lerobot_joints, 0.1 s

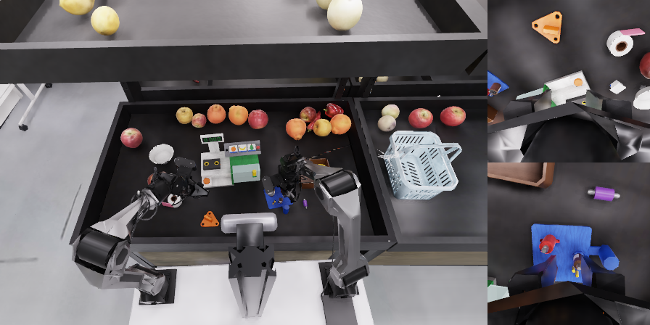R joints 21 120 -70 0 46 -81, 343 -162 76, 2 0 -100, -98 -21 -2, 31. L joints -21 86 -48 -1 35 0, 303 180 202, 38 -15 -91, 35 94 -1, 49. Camera -160 -4 1084, 54 0 -84, -3 -100 -2
{"right_j1.pos": 21.4, "right_j2.pos": 120.1, "right_j3.pos": -70.4, "right_j4.pos": 0.5, "right_j5.pos": 45.6, "right_j6.pos": -81.3, "right_grip.pos": 36, "left_j1.pos": -21.2, "left_j2.pos": 85.5, "left_j3.pos": -48.3, "left_j4.pos": -0.7, "left_j5.pos": 35.3, "left_j6.pos": -0.1, "left_grip.pos": 57}

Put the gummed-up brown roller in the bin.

{"right_j1.pos": 22.8, "right_j2.pos": 120.7, "right_j3.pos": -70.3, "right_j4.pos": 1.0, "right_j5.pos": 47.0, "right_j6.pos": -81.3, "right_grip.pos": 36, "left_j1.pos": -21.2, "left_j2.pos": 85.5, "left_j3.pos": -48.3, "left_j4.pos": -0.7, "left_j5.pos": 35.3, "left_j6.pos": -0.1, "left_grip.pos": 57}
